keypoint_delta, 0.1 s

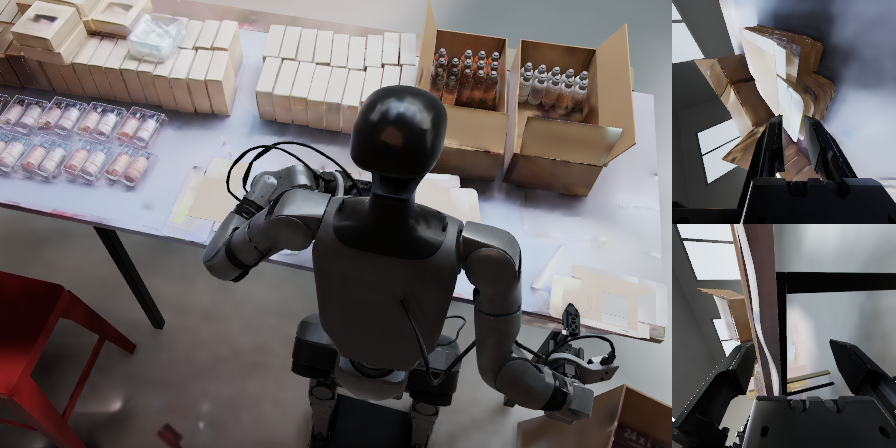R 424 1067 477, 27 23 94, -6 97 -22, 80. L 71 969 702, 80 54 26, -56 83 1, 22. Camera 1034, 0 84 55, 100 0 0

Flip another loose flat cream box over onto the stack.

R487507481510508497505506492 L477496503498504501503496501
